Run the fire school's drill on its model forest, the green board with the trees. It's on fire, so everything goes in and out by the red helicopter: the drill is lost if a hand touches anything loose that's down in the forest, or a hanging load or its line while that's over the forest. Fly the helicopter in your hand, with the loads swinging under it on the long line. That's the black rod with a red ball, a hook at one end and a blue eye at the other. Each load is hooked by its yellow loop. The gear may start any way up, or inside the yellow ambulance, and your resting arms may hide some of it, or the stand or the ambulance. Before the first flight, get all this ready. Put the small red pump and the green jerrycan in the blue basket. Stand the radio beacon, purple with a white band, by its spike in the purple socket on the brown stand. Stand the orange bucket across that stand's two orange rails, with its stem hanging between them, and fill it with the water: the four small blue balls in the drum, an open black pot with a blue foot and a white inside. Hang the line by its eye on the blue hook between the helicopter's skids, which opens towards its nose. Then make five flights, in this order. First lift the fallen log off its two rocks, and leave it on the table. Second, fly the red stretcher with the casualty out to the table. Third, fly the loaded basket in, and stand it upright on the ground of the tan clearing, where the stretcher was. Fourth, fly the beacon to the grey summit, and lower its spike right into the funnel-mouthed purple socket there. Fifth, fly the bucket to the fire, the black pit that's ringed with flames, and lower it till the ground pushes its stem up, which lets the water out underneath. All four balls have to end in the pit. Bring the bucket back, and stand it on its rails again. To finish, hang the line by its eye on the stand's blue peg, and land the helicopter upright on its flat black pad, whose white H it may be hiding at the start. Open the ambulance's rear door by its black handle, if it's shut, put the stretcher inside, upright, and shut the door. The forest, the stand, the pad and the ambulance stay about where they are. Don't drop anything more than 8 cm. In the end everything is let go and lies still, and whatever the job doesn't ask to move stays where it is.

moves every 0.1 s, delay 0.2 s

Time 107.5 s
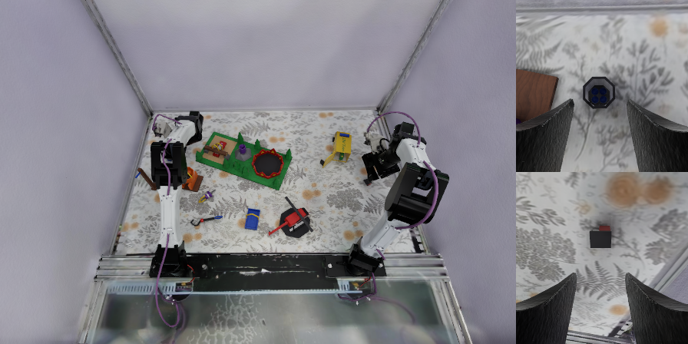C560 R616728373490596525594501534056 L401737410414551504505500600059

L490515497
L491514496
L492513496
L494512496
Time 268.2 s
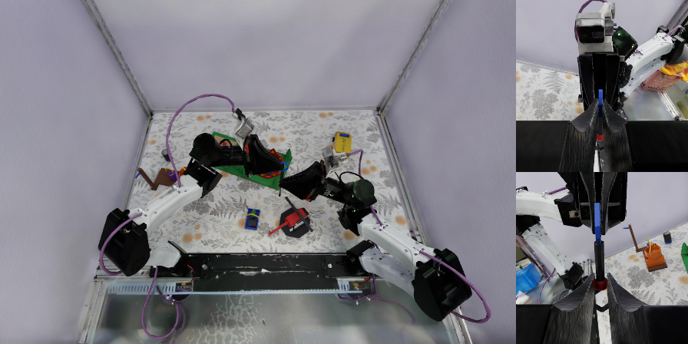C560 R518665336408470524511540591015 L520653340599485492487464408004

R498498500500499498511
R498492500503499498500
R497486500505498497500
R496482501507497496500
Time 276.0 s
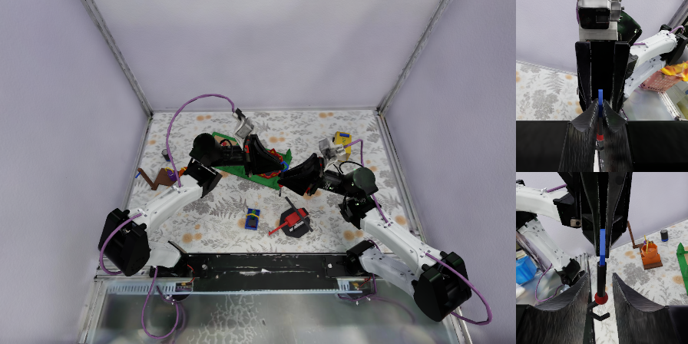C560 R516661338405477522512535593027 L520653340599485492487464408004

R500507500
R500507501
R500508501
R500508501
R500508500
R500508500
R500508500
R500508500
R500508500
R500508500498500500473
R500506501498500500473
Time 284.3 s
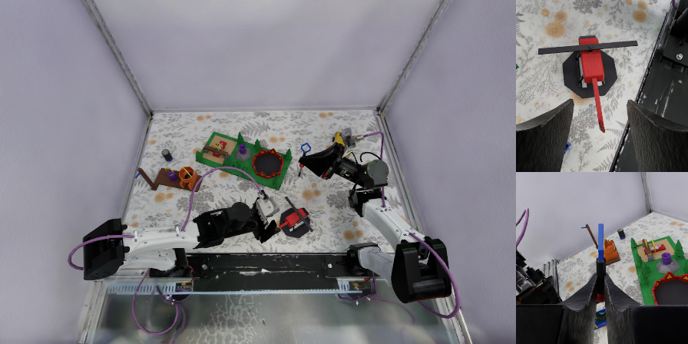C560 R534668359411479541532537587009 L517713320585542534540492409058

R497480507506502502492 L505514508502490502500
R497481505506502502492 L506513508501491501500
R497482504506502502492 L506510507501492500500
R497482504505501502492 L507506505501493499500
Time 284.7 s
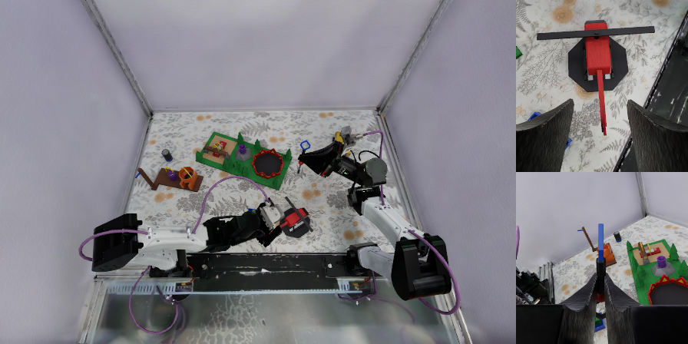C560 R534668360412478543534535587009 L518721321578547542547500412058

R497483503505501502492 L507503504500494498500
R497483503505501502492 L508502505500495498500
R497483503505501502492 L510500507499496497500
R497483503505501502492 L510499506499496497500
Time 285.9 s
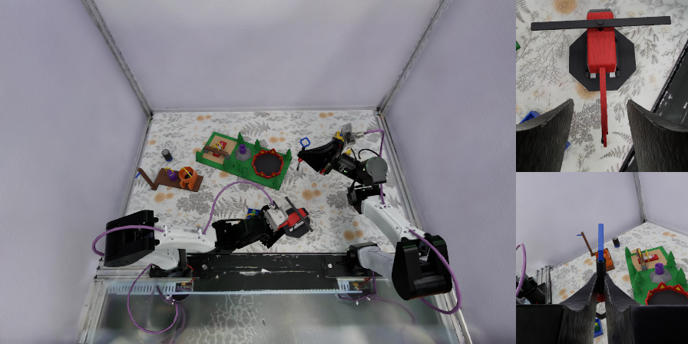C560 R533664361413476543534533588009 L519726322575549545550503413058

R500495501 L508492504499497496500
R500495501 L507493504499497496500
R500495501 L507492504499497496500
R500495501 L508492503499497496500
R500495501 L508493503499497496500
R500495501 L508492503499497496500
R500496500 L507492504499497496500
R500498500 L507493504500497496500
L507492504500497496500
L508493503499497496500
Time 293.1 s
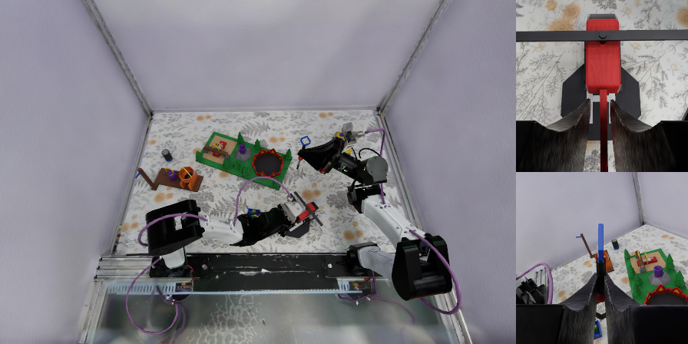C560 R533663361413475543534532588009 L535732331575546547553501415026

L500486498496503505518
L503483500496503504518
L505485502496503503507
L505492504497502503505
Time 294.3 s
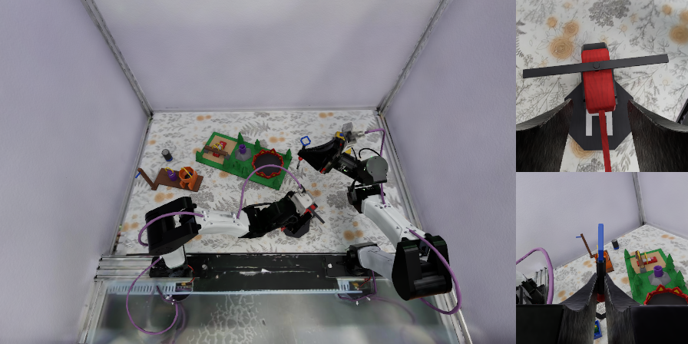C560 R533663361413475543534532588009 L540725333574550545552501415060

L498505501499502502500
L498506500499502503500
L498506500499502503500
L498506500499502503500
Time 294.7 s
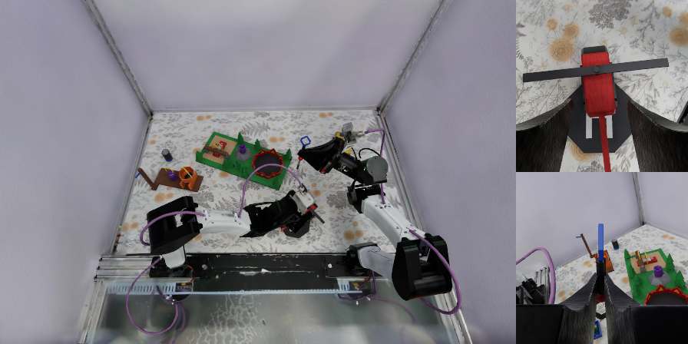C560 R533663361413475543534532588009 L541724334574550545552500415060

L499505500
L499505500
L499505500
L499505500
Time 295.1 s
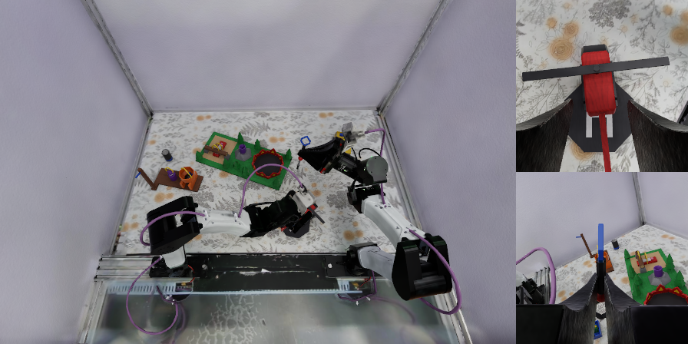C560 R533663361413475543534532588009 L541725334573551545552501415060

L499505500
L499505500
L499505501
L499503501
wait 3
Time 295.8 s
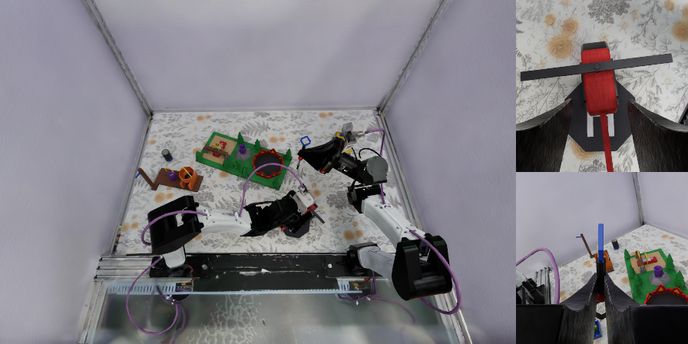C560 R533663361413475543534532588009 L540726334573553544551501414060

hold
L502501501500498499500
L503503502500497499500
L505507504500495499500
L507508504500493499500
L507504504500493498500
L507501504500493497500
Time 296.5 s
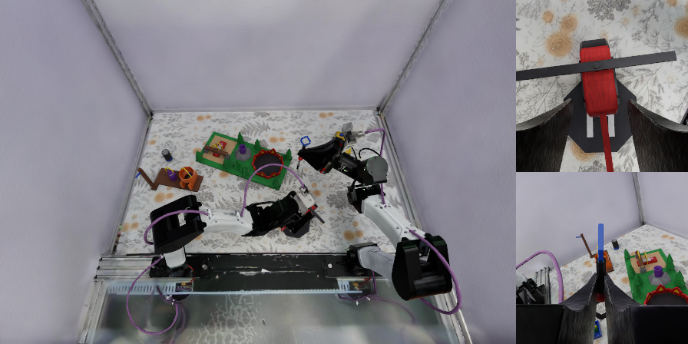C560 R533663361413475543534532588009 L541729335571555544552502414060

L507499504500493496500
L508500504501492496500
L508502503501492496500
L508501502501493496500
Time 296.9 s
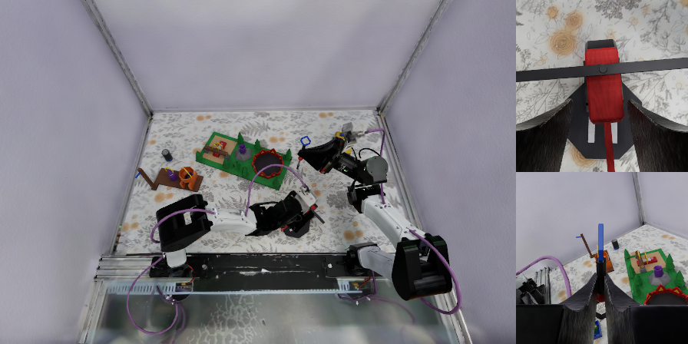C560 R533663361413475543534532588009 L541731337568555548556502417060

L508498501501494496500
L507494501501496495500
L506493500501497495500
L505493499501497495500
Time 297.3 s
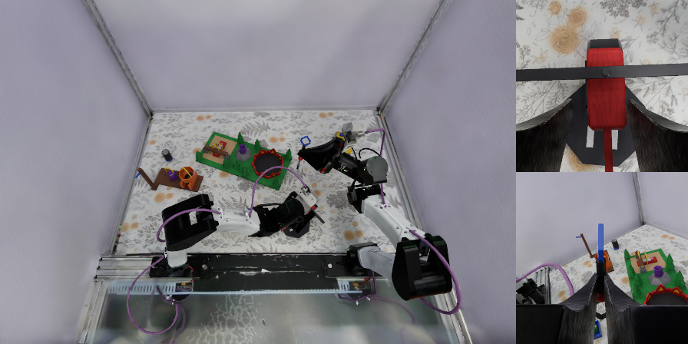C560 R533663361413475543534532588009 L542733337566556550559502420060

L505494499501497496500
L505494499501497496500
L504495499501498496500
L505495498501498496500
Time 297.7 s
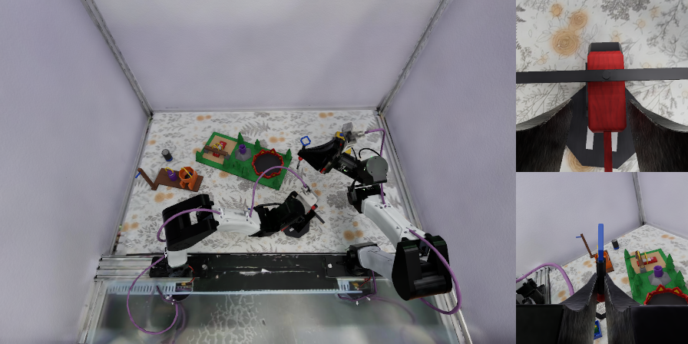C560 R533663361413475543534532588009 L542733337566555551560502420060

L505495498501498496500
L504495498501498496500
L504495498501498496500
L504495498500498496500
L504496498500498497500
L504496498500498497500
L504495498501498497500
L504496498501498497500
L503497498500498497500
L503496498500498497500
L503496498500498497500
L503496498501498497500
L503496498501498497500
L503496498501498497500
L503496498500498497500
L503496498500498497500
L503497498500499497500
L503497499501499497500
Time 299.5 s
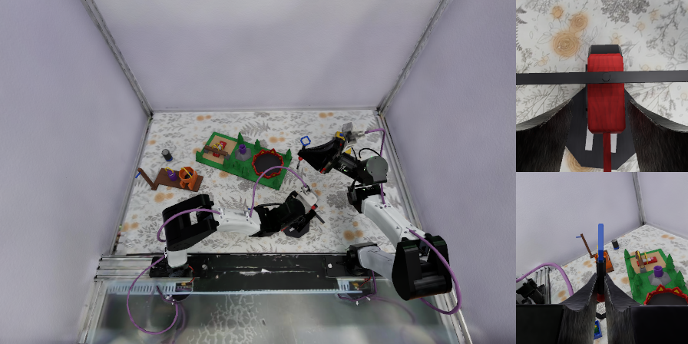C560 R533663361413475543534532588009 L543732337566555551560502420060

L503497499501499497500
L503497499
L502498499
L501498498
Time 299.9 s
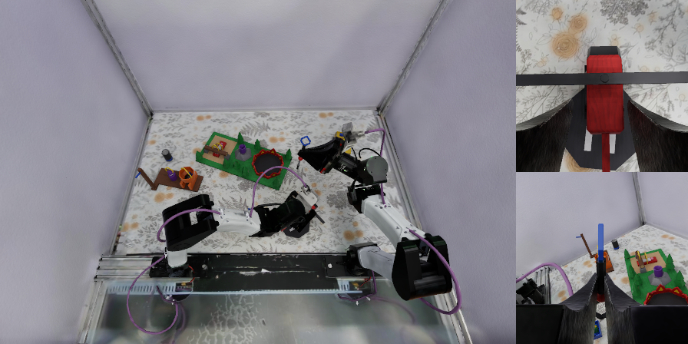C560 R533663361413475543534532588009 L543732337567554551560501420060

L501498498
L501499499
L501498499
L501498499
L501499498
L501499499
L501499499
L501499499
L501499499
L501499499
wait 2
L499502499
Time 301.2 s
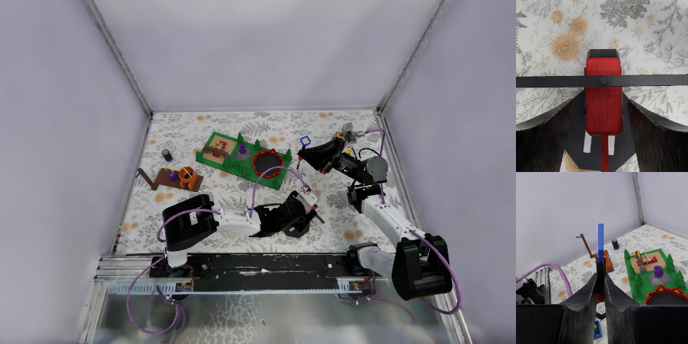C560 R533663361413475543534532588009 L544731338567553552561501420060

L498503499
L497503499
L497504499
L497504499
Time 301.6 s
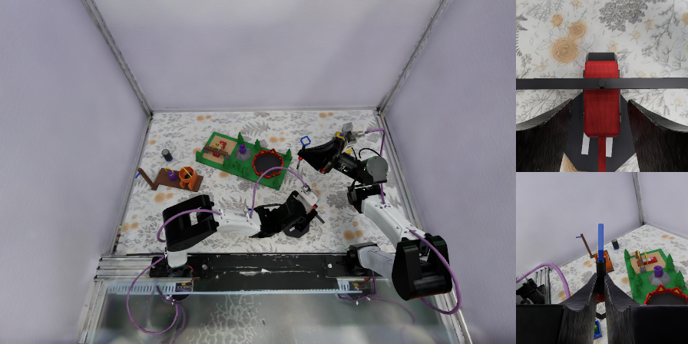C560 R533663361413475543534532588009 L545730337568551553561500421060

L497504499
L497504499
L497504499
L497504499
L497504499
L497503499
L498502499
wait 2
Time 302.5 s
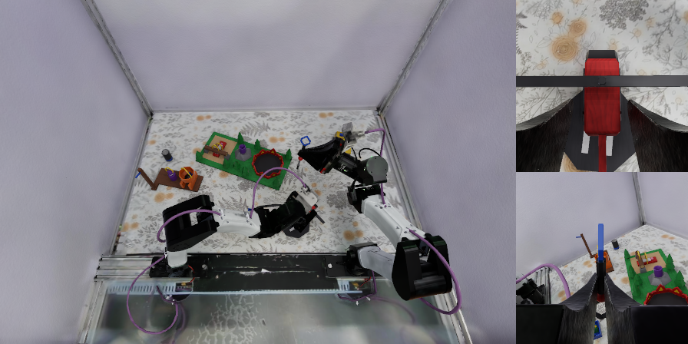C560 R533663361413475543534532588009 L544731337567552553561501421060

L499501500500500501460
L499501500500500501460
L499501500500500501460
L499501500500500501467
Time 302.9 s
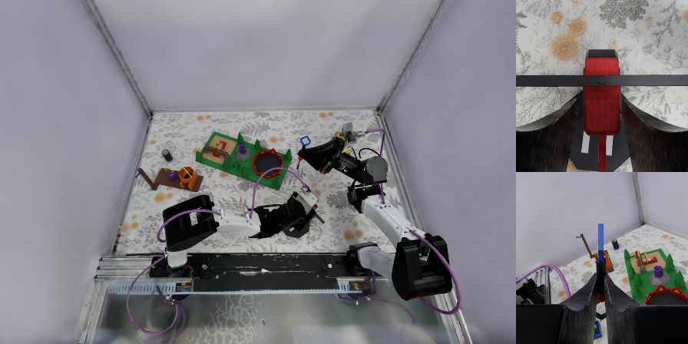C560 R533663361413475543534532588009 L544731337567552552561501421034

L499501500500500501467
L499501500500500501467
hold
hold
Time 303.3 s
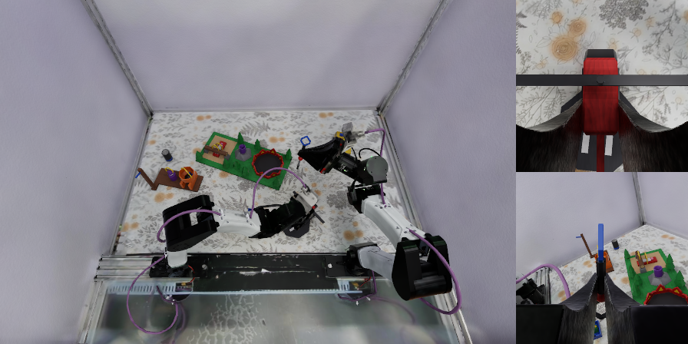C560 R533663361413475543534532588009 L544731337567552552561501421034

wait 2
L499498500
L499494500
L499485500
L499476500
L496464498499499500490
L494452495499498498490
L490442491498496494490
L489433487498494490490
L490436488498493488490
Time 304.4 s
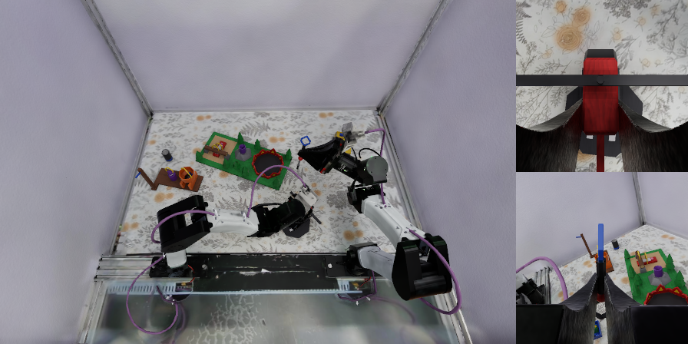C560 R533663361413475543534532588009 L540729336563558552562503421034

L485440487497492488490
L481446488496491489490
L476449486496490489490
L481458490497491491490
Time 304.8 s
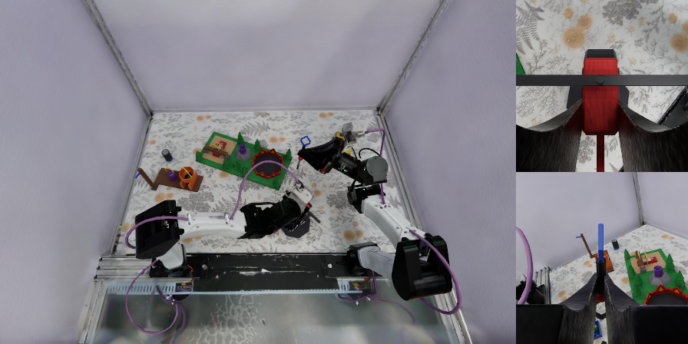C560 R533663361413475543534532588009 L535714330564555554566496425034

R499500498501499499492 L479459494496491491490
R498501497502498498492 L476461498496490492490
R498501495503498498492 L472456498495490491490
R498501495503498498492 L480457499497492491490
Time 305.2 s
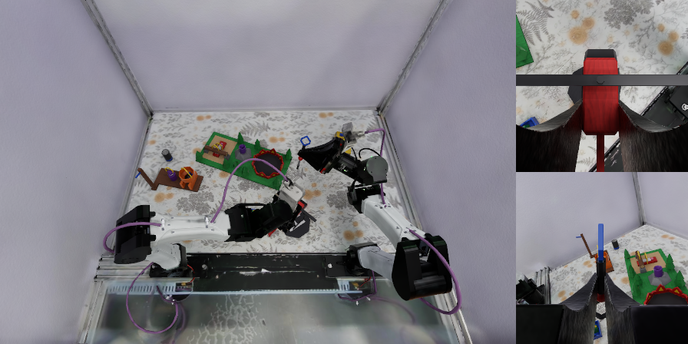C560 R533663361413475543534532588009 L528705326563554556571490430034

R495505491505496497492 L481452502497492489490
R492508488506495495492 L482450505497491489490
R490512485508493494492 L478445507496490489490
R492513487507494494492 L482448507497492489490
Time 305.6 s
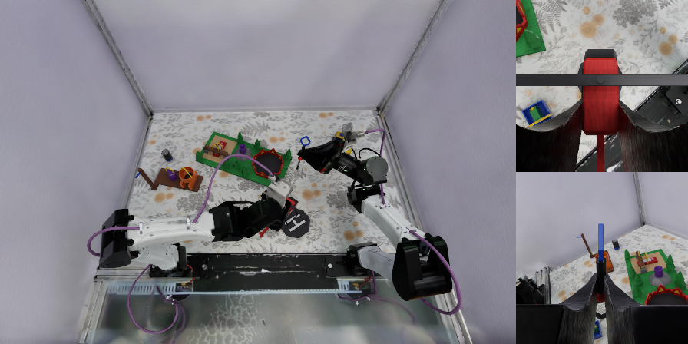C560 R532663360412475541533530589009 L521697325561554558575485435034

R489521490504496495492 L480447513497491489490
R485530493502497495492 L478450516496490490490
R480537494500498495492 L475448518496490490490
R486532500499500496492 L482454512497493490490
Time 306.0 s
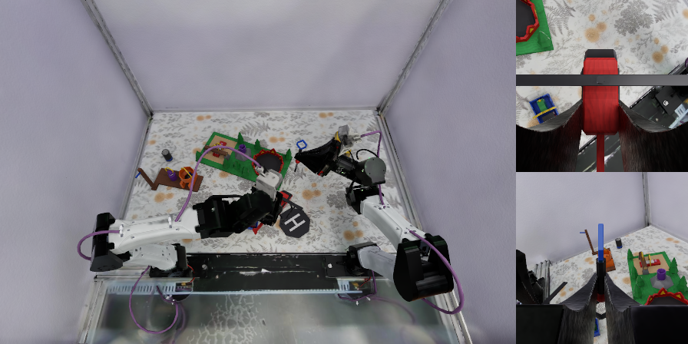C560 R529665357409476535529524593009 L515686327559553561579479442034

R486531507499504497492 L483454514496494489490
R485530512500507498492 L483456516496494489490
R480534514500508498492 L482452523495493489490
R486529512500507498492 L487457517497495490490
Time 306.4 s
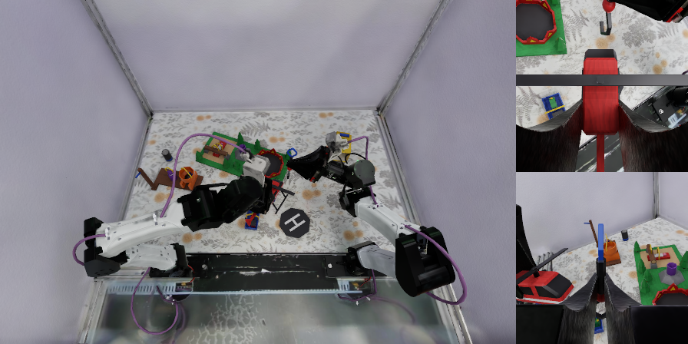C560 R523671356408479533528525593009 L510678332556552564582474449034

R487521513506509498492 L488457517497496489490
R488512512511509498492 L490462517496497490490
R485509510513508498492 L489463520496496491490
R485505509516507497492 L493464517497497491490
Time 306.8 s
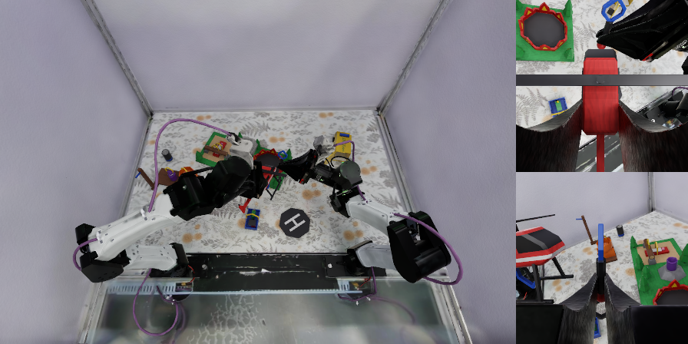C560 R516678359410480538533524591009 L504668340553551567585467458034

R487497508520507497492 L496468511497499492490
R488491502520505497492 L498476505498501493490
R490487498518504498492 L500481502499501494490
R494487498515504499492 L502484500501502494490
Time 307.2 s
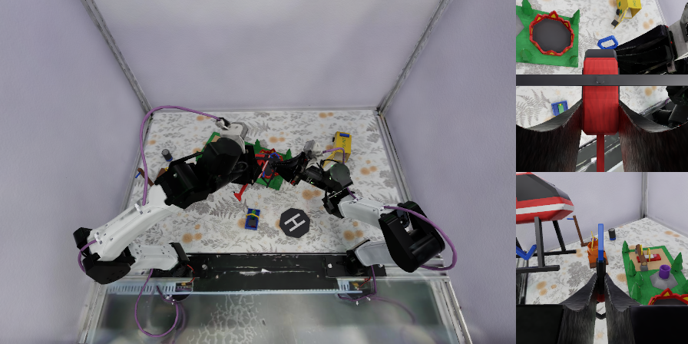C560 R511681360410479539537512592009 L501662345552552568585462464034

R496488498511503500492 L503483500501501494490
R498489497509503501492 L503482501502501494490
R498490494507502501492 L503482501502501494490
R499490493506502501492 L503482501502501494490
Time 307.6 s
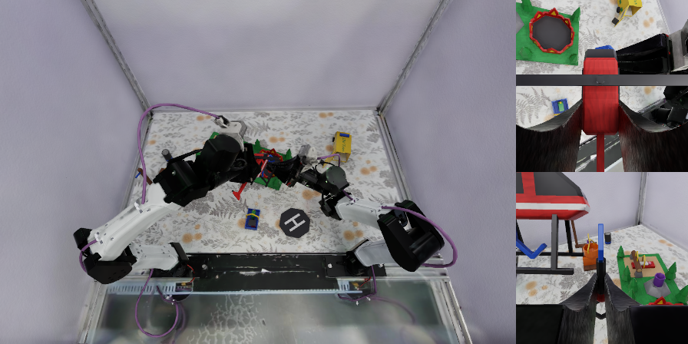C560 R508680359410478538538505592009 L500663345552553567585462464034

R500491492506502501492 L503481501502501494490
R500495493504502501492 L503481501502501494490
R501500495503501500492 L503481501502501494490
R500502495 L503482502502501494490
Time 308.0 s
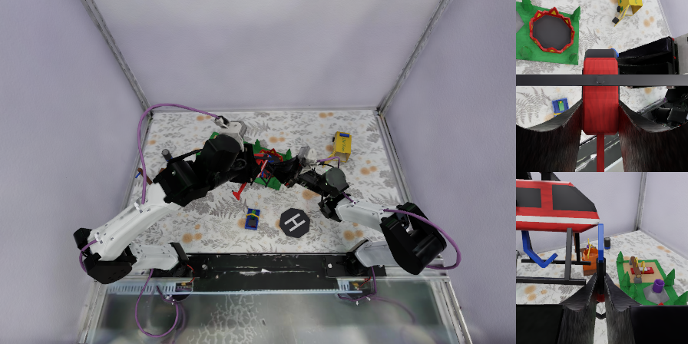C560 R508677358411475539540503592009 L500662345552553567585462464034

R501502495 L503483502502501494490
R501502495 L503484502502500494490
R502502495 L503485502502500495490
R502502495 L503485502502500495490
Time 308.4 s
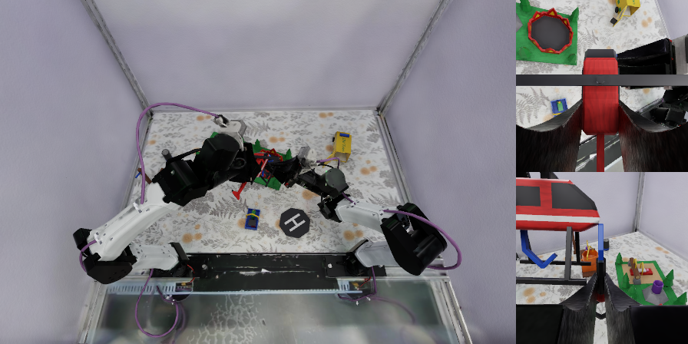C560 R507677357412474539540503592009 L501662344553553567585461463034

R502502495 L503485502502500495490
R502503495 L502485502502500495490
R501503495 L502486501502500495490
R501503496 L502486501502500495490
R501503496 L502486501502500495490
R501503496 L502486502502500495490
R501503496 L502486502503500495490
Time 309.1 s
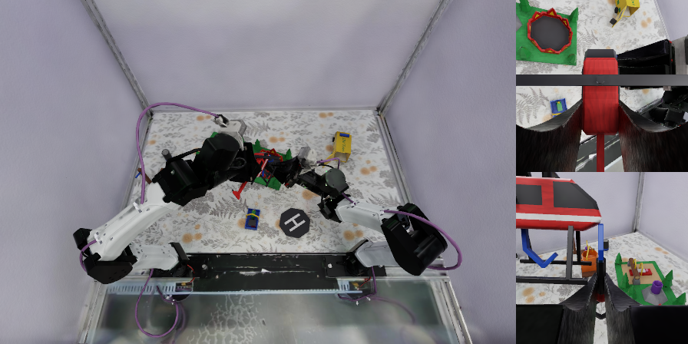C560 R507677357412474539540502592009 L501661345553553567585461464034

R501503496 L502487502503501495490
R501503496 L502487502503500495490
R501502496 L502487502502500495490
R500501496 L502487502502500495490
R500499497 L502487502503500496490
R500499498 L502487502503500496490
L502487502503500496490
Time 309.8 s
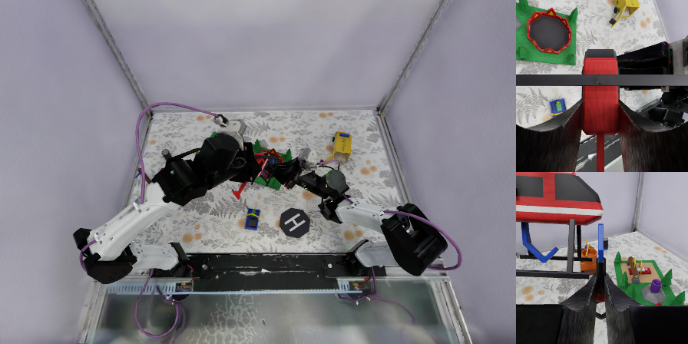C560 R508678357412474539540501592009 L501661344553553566584461464034

L502487502503500496490
L502487502503500496490
L502487502503500496490
L502488502503500496490
L502490501502500496490
L501492501502500497490
L500494501
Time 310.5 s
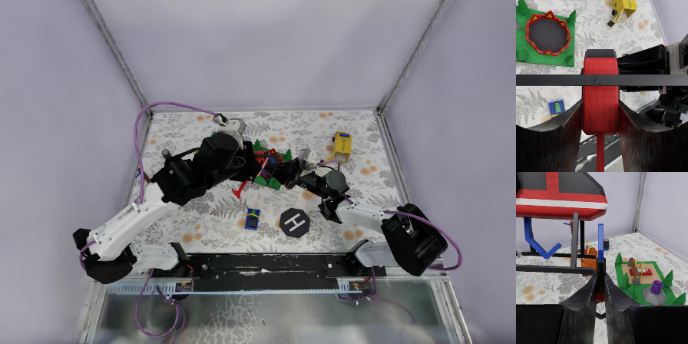C560 R508677356411474538539500592009 L501660345554551567584460463034

L500494501
L500494501
L500494501
L500494501
L500494501
L500494501
L500494501
L500494500
L500495500
L500496499
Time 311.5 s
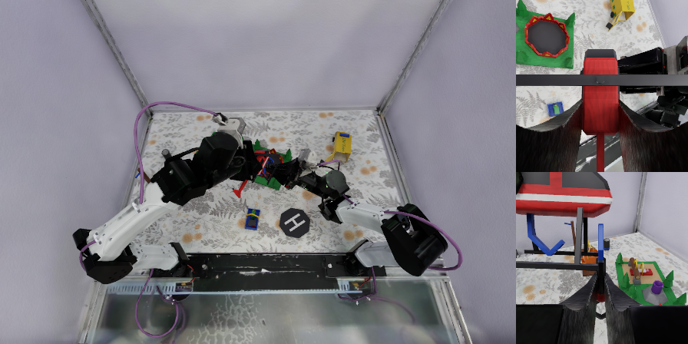C560 R508677356411474538539500592009 L501659345554550567583459463034

L500497499
L499498499
L499498499
L499498499
L499498499
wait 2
R500498499
R500495499
R500496499
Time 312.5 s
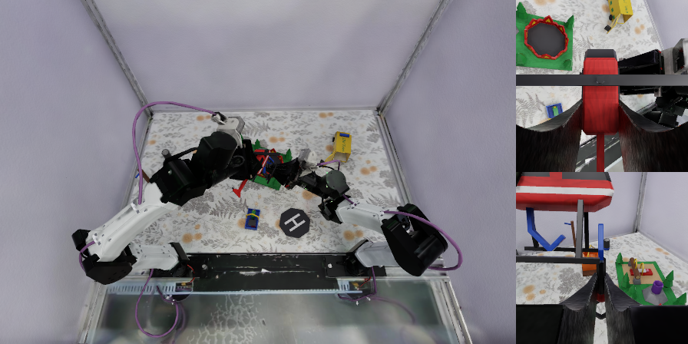C560 R508677356411474538539500592009 L501658345555549568583459463034

hold
R499503502
R498504503
R498504503498501498492
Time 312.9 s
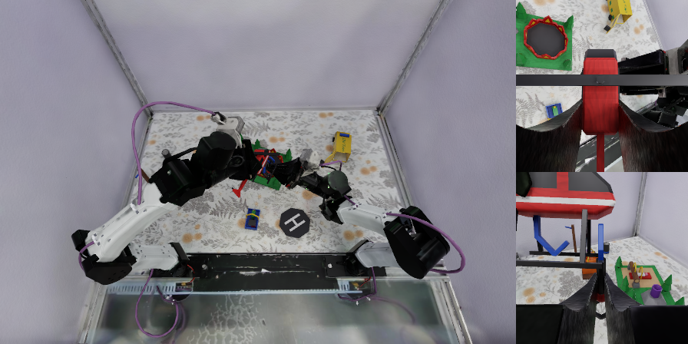C560 R508675355411472537539499592009 L501658345555549568583458463034

R498504503498501498492
R498504503498501498492
R498504503
R498503503
R498502502
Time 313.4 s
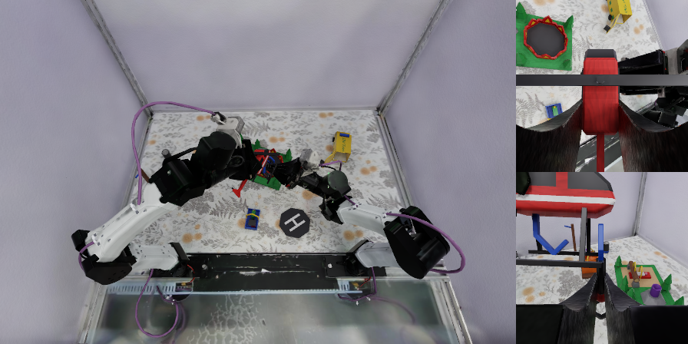C560 R508675355411473537539499592009 L501658345555549568583458463034

R498501502
R499500502
R499500502
R499500502
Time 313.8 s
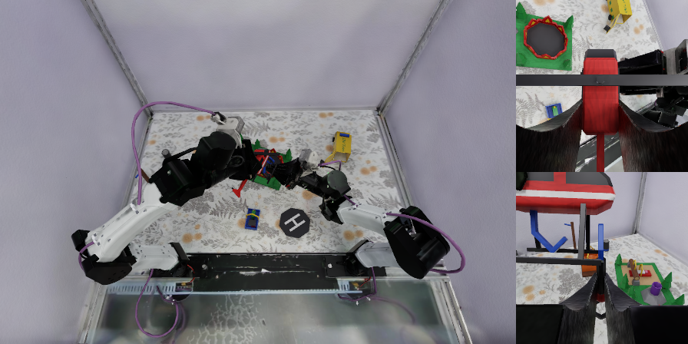C560 R508676356411474538539499592009 L501658345555549568583458463034

R499500502
R499500502
R499500502
R499500502
R499500502
R499499502
R499498502
R499497501
R499497501
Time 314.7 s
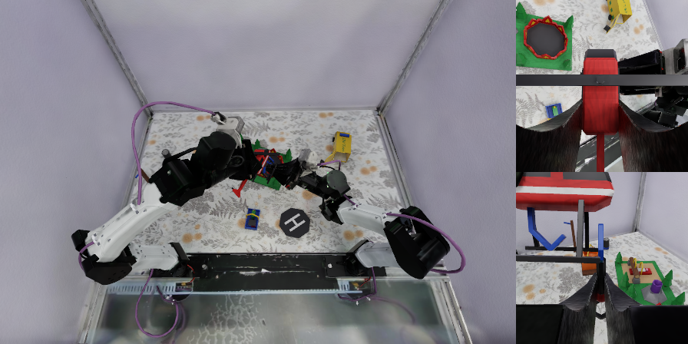C560 R508677356411475538540500592009 L501658345555549568583458463034

R499497501
R499496501
R499496501
R498494500
R497492499
R496492496500500501492
R496492495
R497493497
